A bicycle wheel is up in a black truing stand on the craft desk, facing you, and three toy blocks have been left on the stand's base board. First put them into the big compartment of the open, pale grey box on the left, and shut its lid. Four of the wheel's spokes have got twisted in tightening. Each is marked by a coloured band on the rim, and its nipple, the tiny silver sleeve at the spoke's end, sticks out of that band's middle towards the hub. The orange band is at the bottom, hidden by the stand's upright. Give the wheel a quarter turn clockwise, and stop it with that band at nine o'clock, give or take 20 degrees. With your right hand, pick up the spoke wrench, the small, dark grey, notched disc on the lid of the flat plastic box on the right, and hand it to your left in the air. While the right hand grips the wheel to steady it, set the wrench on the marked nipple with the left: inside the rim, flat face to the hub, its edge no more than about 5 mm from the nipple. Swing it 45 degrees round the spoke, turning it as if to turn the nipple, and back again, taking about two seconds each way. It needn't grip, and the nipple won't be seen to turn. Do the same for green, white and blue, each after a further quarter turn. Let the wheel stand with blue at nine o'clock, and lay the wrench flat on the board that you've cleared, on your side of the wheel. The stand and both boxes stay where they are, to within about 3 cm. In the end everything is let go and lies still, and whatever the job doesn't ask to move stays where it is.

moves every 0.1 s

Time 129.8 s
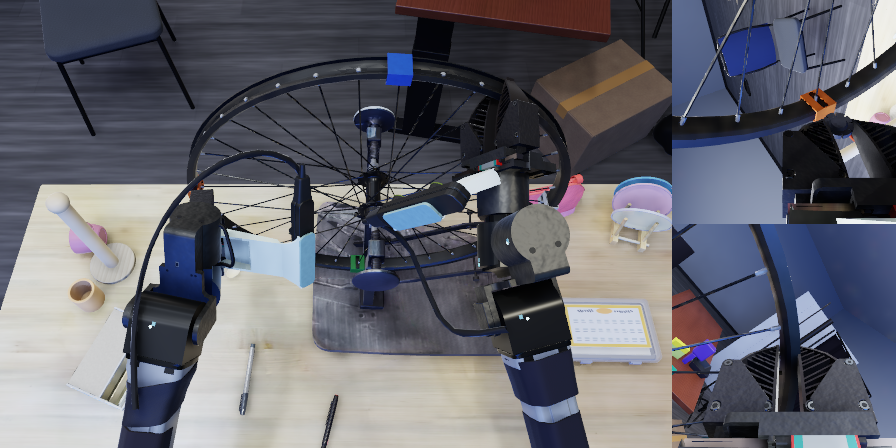C561 R547625367505469595550418471018 L447679357485550585495586449028

R533520497500495522500
R534522497500495523500
R533525497501495523500
R532527498500495523500
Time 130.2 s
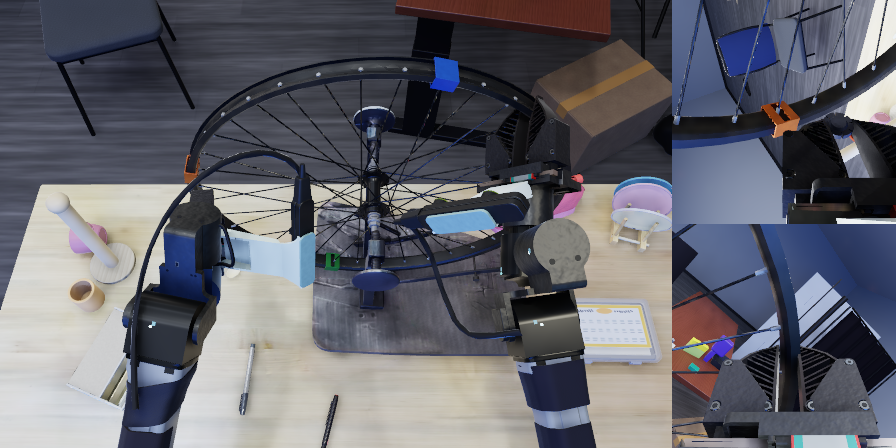C561 R556631367509469595563428471018 L447679357485550585495586449028

R530528498500495523500
R528529498500495523500
R527532498500495523500
R526533498500495524500
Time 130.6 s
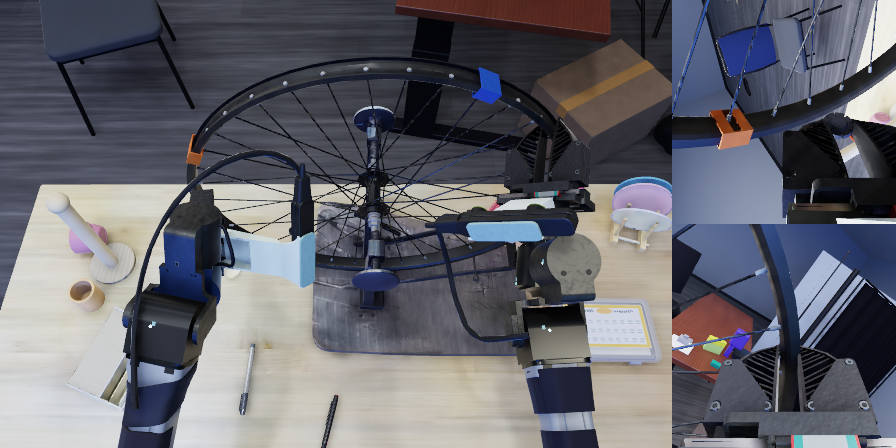C561 R567642367515471594577443470018 L447679357485550585495586449028

R524534498500495524500
R522535498500495523500 L501500500
R520537498500496523500
R518538498500496523500 L502500501
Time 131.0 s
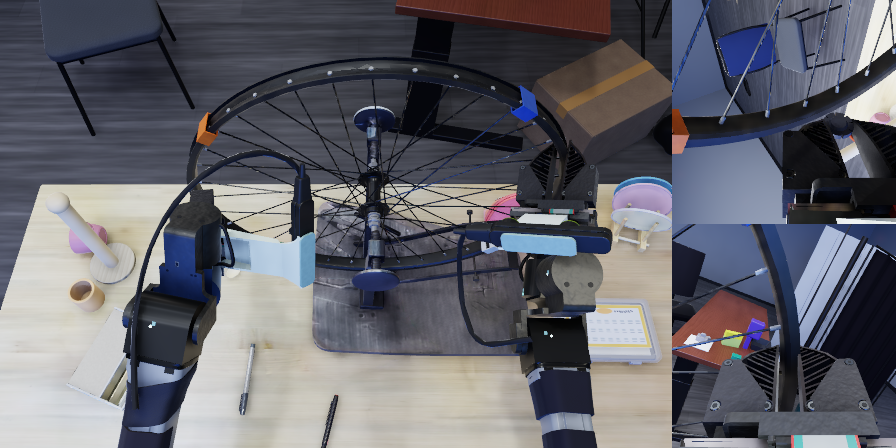C561 R575654367521474594586459470018 L447679357485550585495586449028

R516538498500496523500 L502500501
R514539498500496524500 L502501501500500499500
R512540498500496524500 L502501501
R510541498500496524500 L503501501
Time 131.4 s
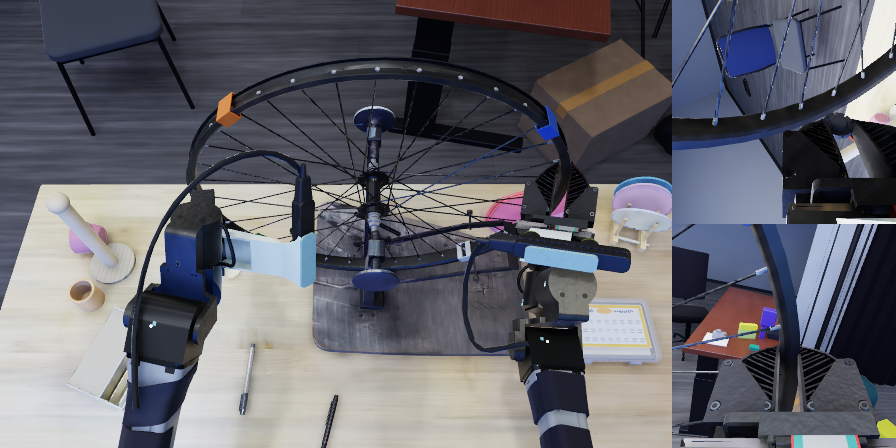C561 R579667367525477594592477470018 L448679357485550585495586449028

R508541498500496524500 L503501501
R506541498500496524500 L503501501499499499500
R504541498500496524500 L502501501
R502541498500496523500
